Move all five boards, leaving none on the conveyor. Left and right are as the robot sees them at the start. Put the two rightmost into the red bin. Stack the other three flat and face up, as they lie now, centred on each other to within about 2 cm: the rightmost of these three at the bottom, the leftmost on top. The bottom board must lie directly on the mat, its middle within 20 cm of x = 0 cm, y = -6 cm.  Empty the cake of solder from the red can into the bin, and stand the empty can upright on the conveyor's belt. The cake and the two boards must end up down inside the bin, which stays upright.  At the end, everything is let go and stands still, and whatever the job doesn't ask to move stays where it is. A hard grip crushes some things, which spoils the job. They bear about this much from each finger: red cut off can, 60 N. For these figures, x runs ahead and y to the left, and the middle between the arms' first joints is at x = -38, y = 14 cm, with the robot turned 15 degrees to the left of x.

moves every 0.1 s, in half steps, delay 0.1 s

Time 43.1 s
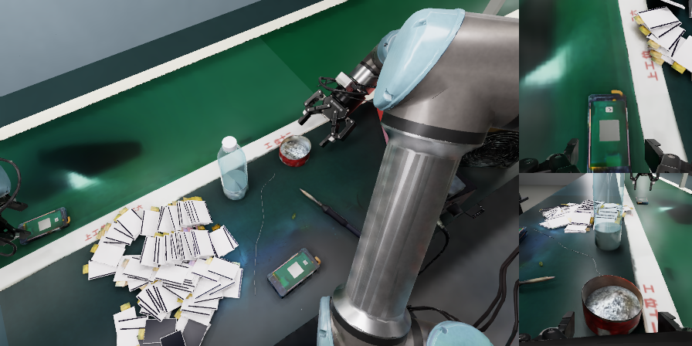C558 R532681387432557454444501583087 L365680330530595513541500409071

R456538469 L515546507
R454536467 L515546507
R458528470 L513542505
R461522473 L513538505
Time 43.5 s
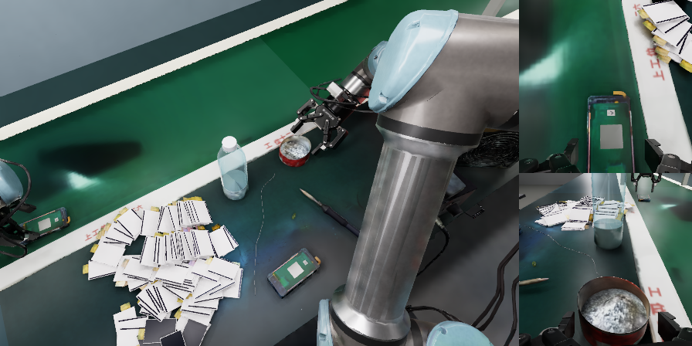C558 R527686383432557454444501583087 L367686331530595513541500409071

R466514476 L511532505
R471508481 L509528504
R479504485 L508520502
R484502488 L506516501
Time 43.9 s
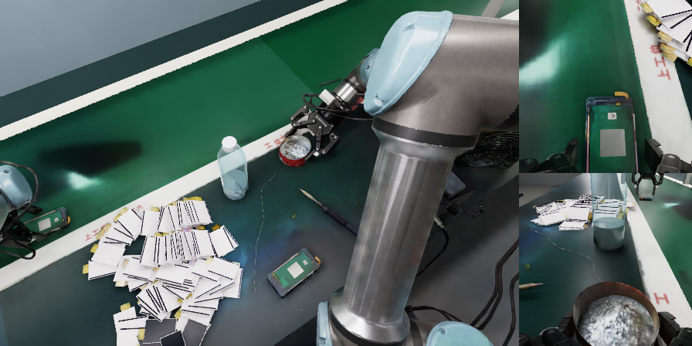C558 R523688380432557454444501583087 L368689332530595513541500409071

R489500493 L504510501
R495498495 L502508498
R497498497 L502506498
L500504498
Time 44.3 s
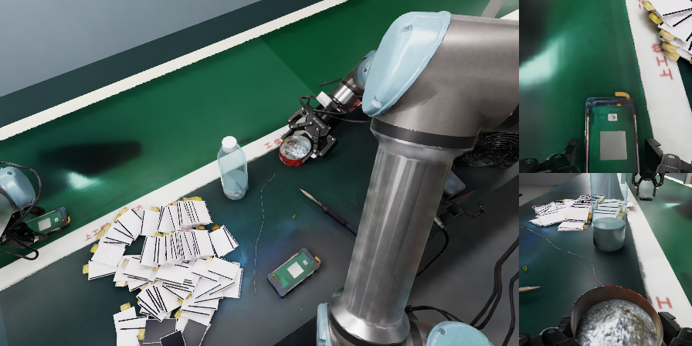C558 R522689379432557454444501583087 L369691332530595513541500409071

hold
hold
hold
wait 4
R500500500500500500460 L500500500500498502460
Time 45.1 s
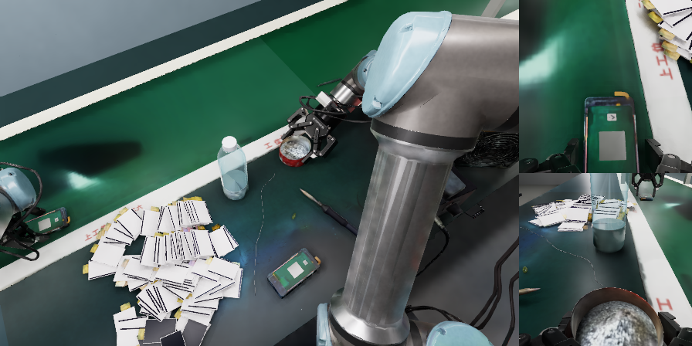C558 R521688379432557454445501583087 L369691332530595513541499409071

R500500500502500500460 L500500500500498502460
R500500500500500500460 L500500500500500502460
hold
R500500500500500500460 L500496502500500500460
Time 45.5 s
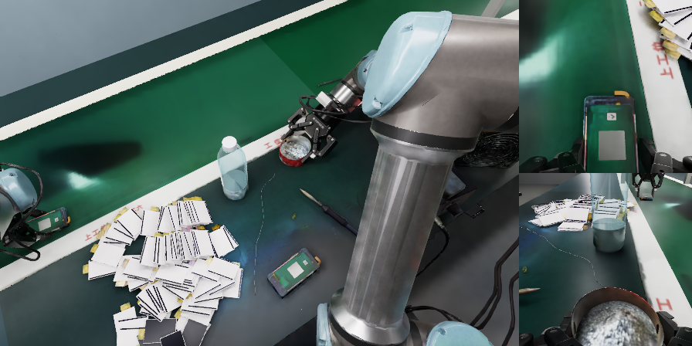C558 R521688379432557454445501583085 L369692332529595513542499409058

R500500500500500500460 L502496500500500500460
R500500500500500500460 L500498500500500500460
L500498502500500500460
hold
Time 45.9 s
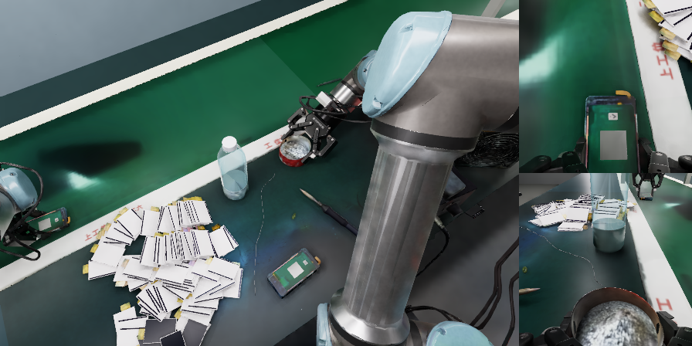C558 R521688379432557454445501583085 L369691332529595513542499409056

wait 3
R500490500 L500488500
R500480500 L500474500
R500450500 L504436499
R502422502 L509398498
R505388503 L544374485
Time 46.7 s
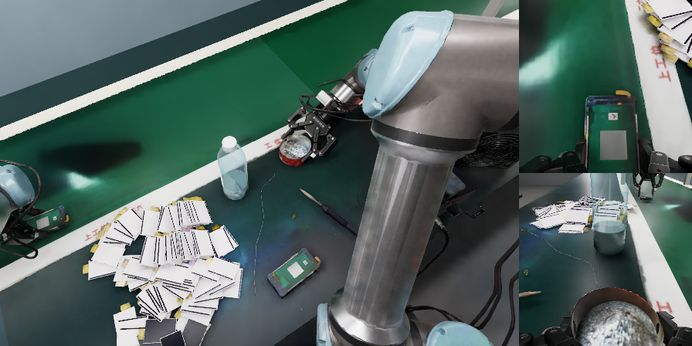C558 R521686379432557454445501583085 L369688332529595512542499409056

R507362504 L578362473500498500490
R528352511504502493490 L625390456500496500490
R548348515505506487490 L661426442500494500490
R579364524508512473490 L685458435500492500490
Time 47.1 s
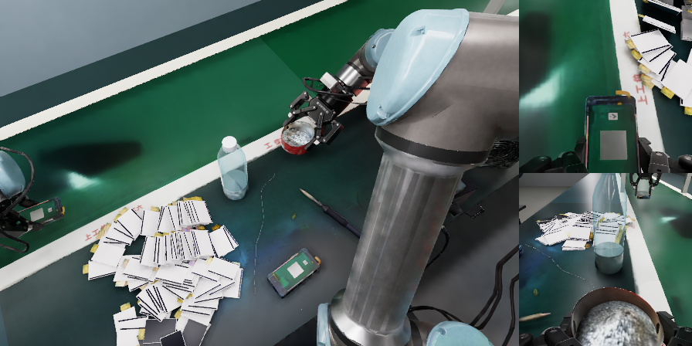C558 R522671379432558454445501583085 L377673330529595513543499409056

R602378531513518462490 L698482430500492500490
R625398536514522454490 L705494427500492498490
R638412542516524448490 L707500426500492498490
R650426546517526444490 L708504424500492500490
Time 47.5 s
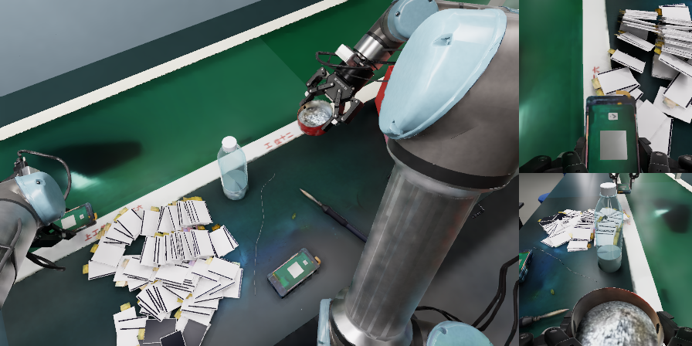C558 R533656383438568461450505587085 L400669322529595514545499411056

R655434547517528444490 L710504424500492500490
R659442548519528443490 L710506424500492500490
R663448549519528443490 L708506424500492500490
R665456550519528443490 L708506424500492500490
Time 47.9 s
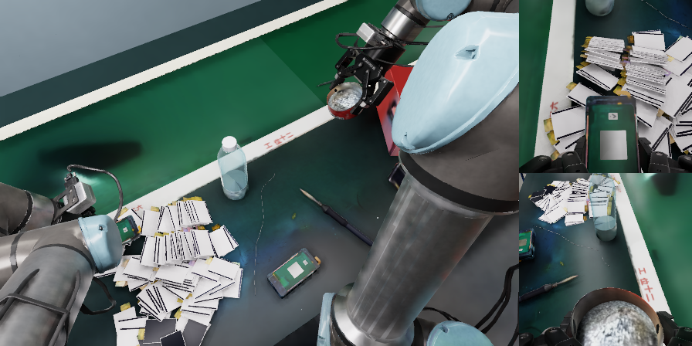C558 R551649388452583472461509592085 L425669314528595515548499413056

R669464552519528443490 L708506424500490500490
R669472552519528443490 L708506422500490500490
R671478553517528442490 L708506422500490500490
R671486551517528442490 L708506422500492500490
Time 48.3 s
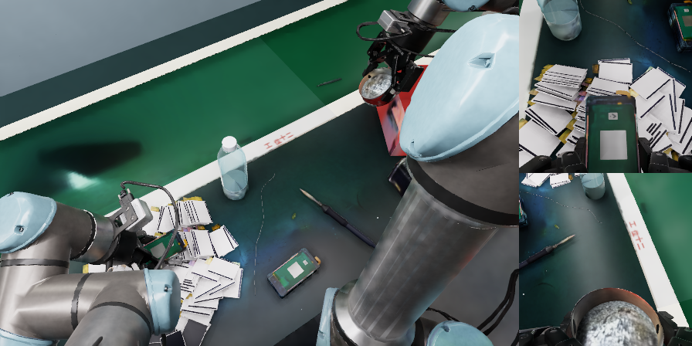C558 R571645394471594483474509596085 L451670305528595516552499414056

R673492551517528442490 L708506424500492500490
R671500551519526443490 L704506425500492500490
R667506550519526445490 L701506427500492500490
R650512542515524450490 L681506432500492500490
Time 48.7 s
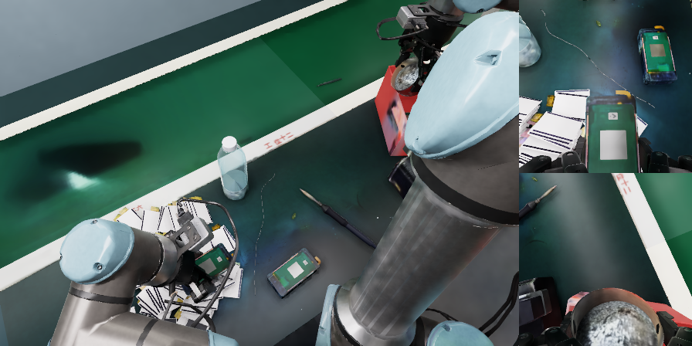C558 R591643400493599493487506599085 L476670296527595517555499416056

R635516537514522456490 L662504438500492500490
R604514528510518465490 L626504453
R579512522508514473490 L594504464
R552508514504508482490 L559502476
